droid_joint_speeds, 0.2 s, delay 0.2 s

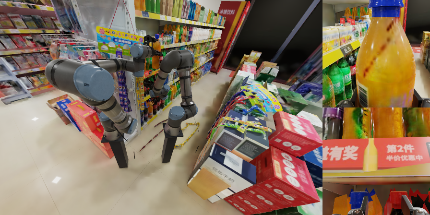R joints -66 -117 -130 -90 246 -170, 570 -23 797, 60 71 37, 76 -65 0, 50. L joints -116 -68 -122 -1 86 1, 390 -114 1139, 84 -50 -19, -51 -86 0, 69. Camera -576 3 1346, 75 -17 -63, -14 -99 9

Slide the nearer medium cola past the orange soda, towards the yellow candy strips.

[-0.03, -0.01, 0.02, 0.00, -0.03, 0.01, 0.43, 0.00, 0.00, 0.00, 0.00, 0.00, 0.00, 0.67]
